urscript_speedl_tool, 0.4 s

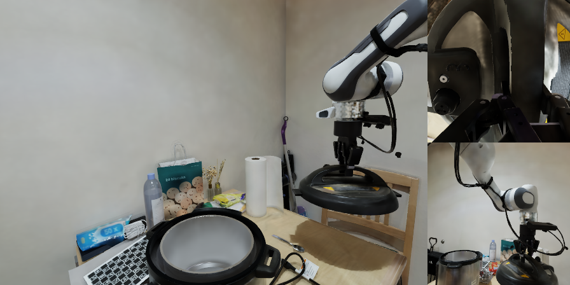R 414 219 648, -1 100 -2, -14 -3 -99, 35. Camera 535, -1 16 99, 100 5 0

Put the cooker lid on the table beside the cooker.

speedl(in_tool([0.078, -0.064, 0.233, 0.00, -0.01, 0.43]), a=5)
rq_move(255)
